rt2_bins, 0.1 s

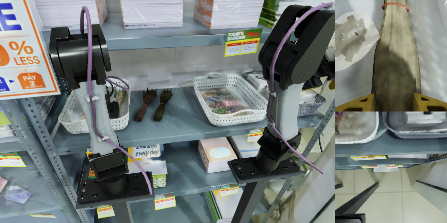R 106 -405 227, 47 -1 -88, -3 -100 -1, 93. L 345 262 25, 62 -11 -78, -17 -99 1, 24. Camera -348 139 521, 80 -13 -59, -16 -99 0

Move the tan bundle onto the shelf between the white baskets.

0 128 128 128 128 128 128 0 128 128 128 128 128 128 208
